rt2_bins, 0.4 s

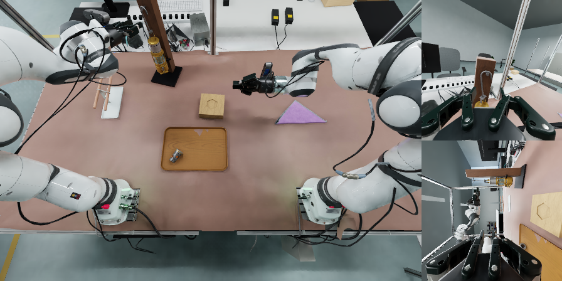R 473 -95 279, 2 100 -1, -1 -1 -100, 21. L 713 361 415, 80 -56 -20, -53 -83 19, 62. Camera -53 17 935, 35 1 -94, -1 -100 -1

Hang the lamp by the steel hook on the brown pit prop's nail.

0 128 128 128 128 128 128 195 128 128 128 128 129 128 75
